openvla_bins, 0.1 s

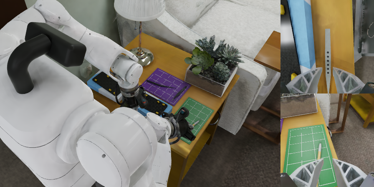R 190 130 1175, 56 2 83, 66 59 -47, 22. L -31 75 1307, 8 57 82, -63 66 -40, 17. Camera 1089, 0 -64 -77

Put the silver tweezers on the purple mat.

128 129 127 128 128 128 56 128 128 128 128 128 128 38
